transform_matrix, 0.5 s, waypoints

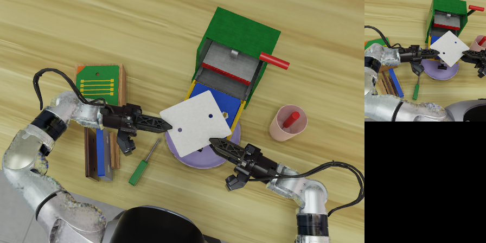R 247 -30 209, 19 98 -1, 1 -1 -100, 28. L 249 73 209, 12 -99 -1, 0 -1 100, 3. Camera 73 -18 978, 25 8 -97, 31 -95 0
right matrix: 0.983 0.007 0.185 0.247 -0.185 -0.015 0.983 -0.030 0.009 -1.000 -0.013 0.209; gripper: 0.028
left matrix: 0.992 0.001 0.123 0.249 0.123 -0.006 -0.992 0.073 0.000 1.000 -0.006 0.209; gripper: 0.003

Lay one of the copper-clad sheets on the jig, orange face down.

right matrix: 0.983 0.010 0.181 0.248 -0.181 -0.018 0.983 -0.026 0.013 -1.000 -0.016 0.210; gripper: 0.025
left matrix: 0.992 0.001 0.124 0.249 0.124 -0.006 -0.992 0.073 0.000 1.000 -0.006 0.209; gripper: 0.000
